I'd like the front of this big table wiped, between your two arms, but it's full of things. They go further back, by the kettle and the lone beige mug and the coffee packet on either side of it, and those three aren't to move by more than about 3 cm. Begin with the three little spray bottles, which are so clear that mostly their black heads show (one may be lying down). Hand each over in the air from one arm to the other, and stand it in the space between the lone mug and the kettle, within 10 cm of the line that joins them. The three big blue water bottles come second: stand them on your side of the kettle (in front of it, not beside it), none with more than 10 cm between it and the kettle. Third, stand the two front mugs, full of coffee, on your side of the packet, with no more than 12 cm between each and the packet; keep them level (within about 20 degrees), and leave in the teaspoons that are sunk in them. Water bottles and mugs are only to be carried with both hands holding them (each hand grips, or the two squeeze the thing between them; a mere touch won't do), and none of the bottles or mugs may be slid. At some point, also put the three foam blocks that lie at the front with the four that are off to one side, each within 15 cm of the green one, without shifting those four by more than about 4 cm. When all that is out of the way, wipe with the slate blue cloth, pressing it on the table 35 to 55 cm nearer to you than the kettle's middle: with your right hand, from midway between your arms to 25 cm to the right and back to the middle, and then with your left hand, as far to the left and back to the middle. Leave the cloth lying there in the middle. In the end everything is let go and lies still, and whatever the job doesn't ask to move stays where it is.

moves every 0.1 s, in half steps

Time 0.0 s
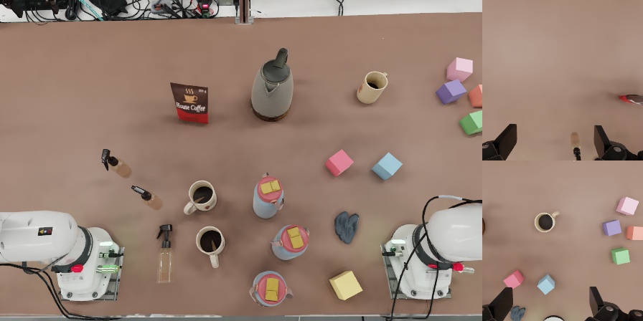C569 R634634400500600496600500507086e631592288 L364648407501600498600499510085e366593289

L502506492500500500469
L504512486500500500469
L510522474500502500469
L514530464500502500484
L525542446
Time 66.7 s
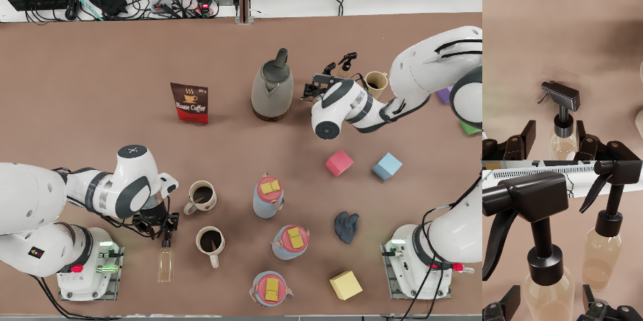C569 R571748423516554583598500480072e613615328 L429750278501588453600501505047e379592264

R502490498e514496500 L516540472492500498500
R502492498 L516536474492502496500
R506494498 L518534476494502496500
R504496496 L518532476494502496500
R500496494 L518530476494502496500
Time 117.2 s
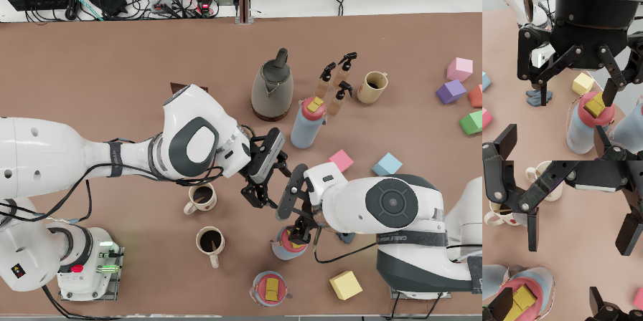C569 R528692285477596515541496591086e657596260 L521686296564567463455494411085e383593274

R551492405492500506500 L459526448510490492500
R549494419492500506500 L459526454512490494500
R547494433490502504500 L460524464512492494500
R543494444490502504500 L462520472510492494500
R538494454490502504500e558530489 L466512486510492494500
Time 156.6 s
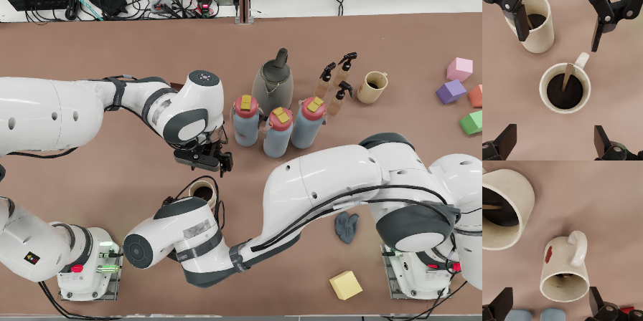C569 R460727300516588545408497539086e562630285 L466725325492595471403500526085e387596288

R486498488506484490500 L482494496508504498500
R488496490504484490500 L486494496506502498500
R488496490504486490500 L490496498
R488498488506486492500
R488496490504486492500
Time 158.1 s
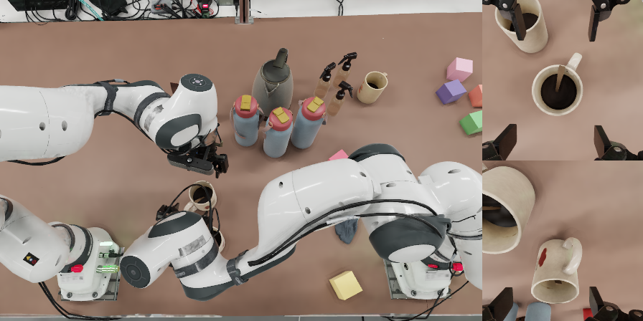C569 R456728298515584552404500527086e560633281 L463724324492596474404500527085e385594284

L506502500
L504500500
hold
R502500496
R502500496
R502500496
R504500496
R504500496
R504500496
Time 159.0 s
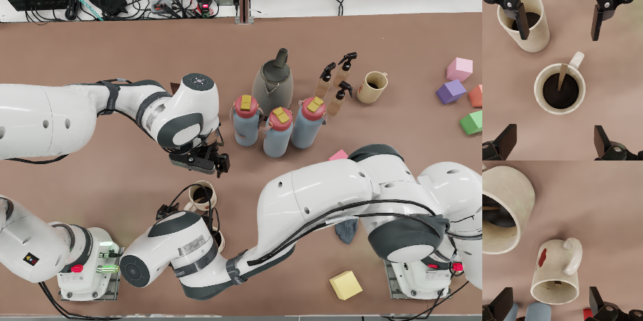C569 R456728298515584552404500527086e559634281 L464725324493596474404500527085e386595285

hold
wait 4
R502502504 L496504496
R502508508 L496510494
R504522518 L494528488
R508536526 L490546484
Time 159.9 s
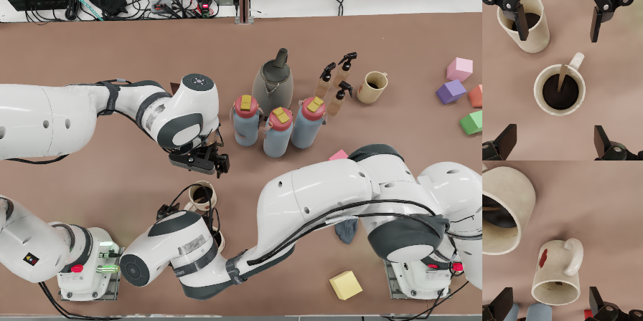C569 R457729298516584551404501528086e559634281 L464725324492596474404500527085e386595285

R510550534 L490562480
R510562536 L492572478
R508560534 L496570480
R506554532 L498564482
R504548528 L498554482
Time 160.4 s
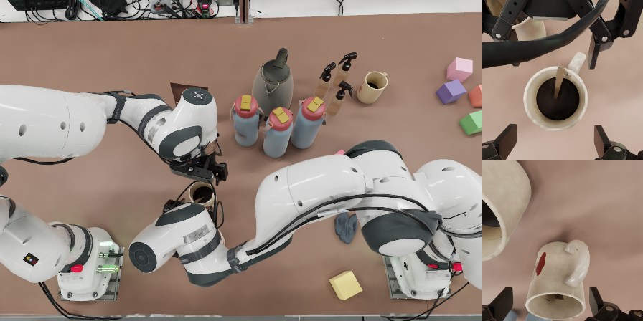C569 R459737304517585550404502528086e559636284 L462736321493596473404500527085e388596289

R502540524 L498546484
R502532520 L498536486
R500526520 L498530486
R500524520 L496526484
R500522522504498504500 L496524482
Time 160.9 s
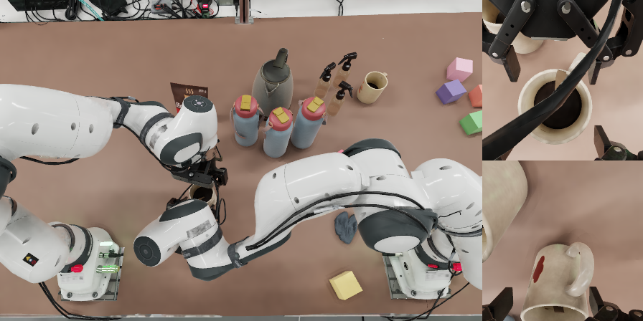C569 R460741306517585549404503529086e558637285 L462740319493596472404500527085e390597291

R500520520504498504500 L496520484
R500522520504498504500 L496520482
R500522520504496506500 L496520482
R498520518504496506500 L498518484
R498516516504496504500 L498516488
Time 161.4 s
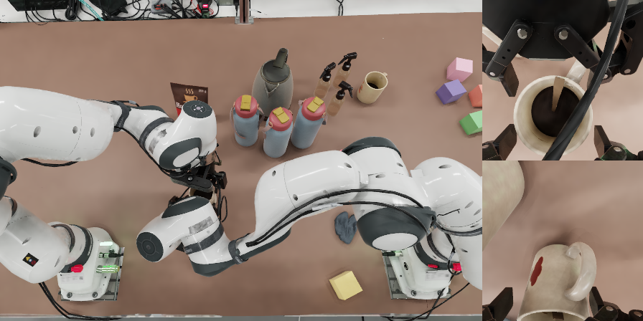C569 R460744308517586549404503529086e558637286 L461742317492596473404500528085e390597290

R498510514504498504500 L500514490
R496508512506496504500 L500512492
R496508510506496504500 L502512492
R496508510506496504500 L502510494
R496508508504498504500 L500510494
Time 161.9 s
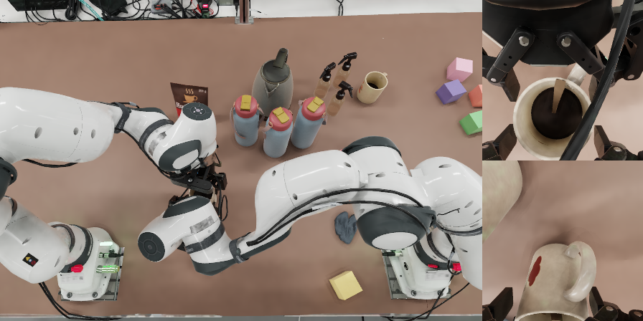C569 R460744309516585550404502528086e558637286 L461743316493596473404500527085e390597290

R498506506504500504460 L500508496500500502460
R500504504502500502460 L500504498500500502460
R500500502500500502460 L500502502500500500460
R500500500500500502460 L504498500500500500460
R500500500500500502460 L504498500500500500460
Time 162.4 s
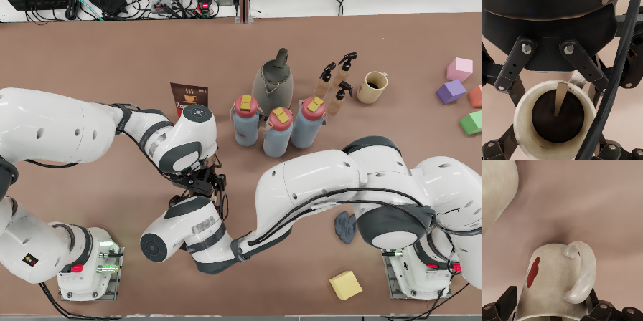C569 R460745309515585551404501527079e558637287 L461743315493596473404500527079e391597290

R500500500500500502460 L504498500500500500460
L504498500
L504498500
L504498500
L504498500
L504498500
L504498500
L504498500
L504498500
L504498500
L504498500
L504498500
L504498500
L504498500
L504498500
L504498500
R500496502 L504492498
R502490504502500500490 L504488496498502502490
R502476506 L502474494496502502490
R502462508504500500490 L502460492494502502490
R504440512506500498490 L502438492494500502490
R504422516508500498490 L502418494494500502490
